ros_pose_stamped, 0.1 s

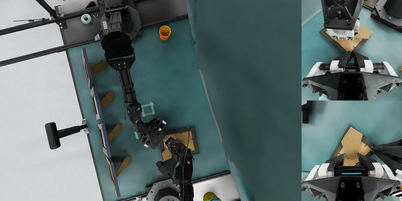R 111 -219 36, -3 1 -100, -51 86 2, 45. L 50 -155 27, 44 -60 -67, -80 -60 1, 7. Camera 36 2 940, 1 4 -100, 97 -26 0
right_pose: {position: {x: 0.1115, y: -0.2190, z: 0.0355}, orientation: {x: 0.266, y: -0.964, z: -0.007, w: 0.012}}
right_gripper: {position: 0.0447}
left_pose: {position: {x: 0.0503, y: -0.1553, z: 0.0272}, orientation: {x: 0.817, y: -0.409, z: 0.361, w: 0.185}}
left_gripper: {position: 0.0065}

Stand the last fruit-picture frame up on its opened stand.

right_pose: {position: {x: 0.1199, y: -0.2141, z: 0.0490}, orientation: {x: 0.267, y: -0.954, z: 0.023, w: 0.134}}
right_gripper: {position: 0.0000}
left_pose: {position: {x: 0.0522, y: -0.1466, z: 0.0051}, orientation: {x: 0.824, y: -0.412, z: 0.350, w: 0.169}}
left_gripper: {position: 0.0060}
